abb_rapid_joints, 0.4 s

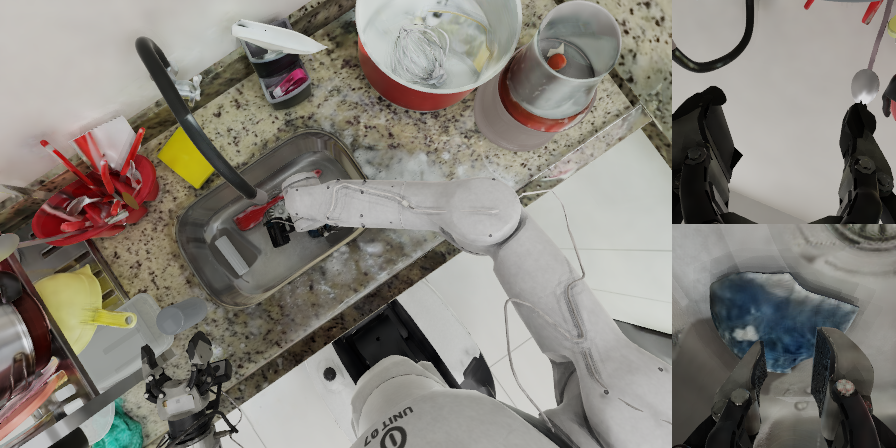R joints -13 -78 -13 -57 -21 -24 66, 444 -75 35, -4 0 -100, 98 -22 -4, 31. L joints 122 -77 -106 -138 -115 21 9, 373 246 359, 94 -35 -1, 35 94 0, 73. Camera 355 -72 937, 5 -3 -100, -56 -83 0
T_ROB_R: MoveAbsJ [-13.5,-78.3,-12.6,-57.0,-20.8,-24.2,65.9], vmax, fine, tool0;
T_ROB_R: g_MoveTo 31.2;
T_ROB_L: MoveAbsJ [122.1,-76.9,-106.1,-137.7,-115.1,20.7,8.6], vmax, fine, tool0;
T_ROB_L: g_MoveTo 73.4;

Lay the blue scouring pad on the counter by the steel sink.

T_ROB_R: g_MoveTo 25.6;
T_ROB_L: g_MoveTo 75.0;
